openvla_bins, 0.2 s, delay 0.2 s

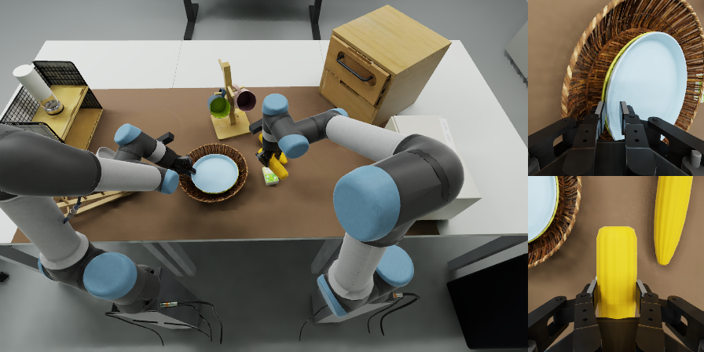R 30 -59 1089, -1 53 85, 80 -50 32, 39. L -292 -16 1133, 52 40 75, 85 -35 -40, 18. Camera 1022, 1 -52 -85

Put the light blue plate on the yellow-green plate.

128 128 128 128 128 128 1 126 124 120 127 127 127 77
